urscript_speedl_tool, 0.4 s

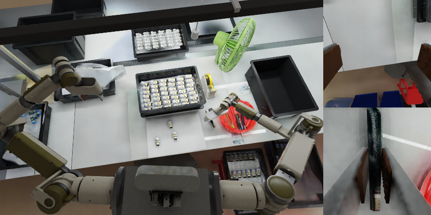R 338 1246 418, -3 100 8, 93 0 38, 13. L -361 817 389, 0 100 2, 100 0 -3, 84. Camera 1273, -1 93 38, 100 2 0

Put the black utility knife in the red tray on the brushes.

speedl(in_tool([0.004, -0.001, -0.046, 0.00, 0.00, 0.00]), a=5) # right
rq_move(255) # right
speedl(in_tool([0.000, 0.000, 0.000, 0.00, 0.00, 0.00]), a=5) # left
rq_move(0) # left
